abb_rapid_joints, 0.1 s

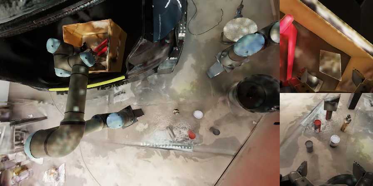R joints 266 -73 123 -135 -126 -90, -449 -419 499, 12 58 -81, 99 -7 10, 87. L joints 68 -94 107 -108 -104 -106, 460 365 702, -3 -25 -97, -100 10 1, 87. Camera -86 63 1444, 21 19 -96, -47 -84 -27
T_ROB_R: MoveAbsJ [265.8,-73.1,123.2,-135.4,-126.0,-89.6], vmax, fine, tool0;
T_ROB_R: g_MoveTo 86.9;
T_ROB_L: MoveAbsJ [68.1,-94.4,107.2,-107.5,-104.1,-106.3], vmax, fine, tool0;
T_ROB_L: g_MoveTo 87.2;

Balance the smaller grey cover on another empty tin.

T_ROB_R: g_MoveTo 87.6;
T_ROB_L: MoveAbsJ [67.9,-94.2,107.6,-108.2,-104.1,-106.5], vmax, fine, tool0;
T_ROB_L: g_MoveTo 70.6;
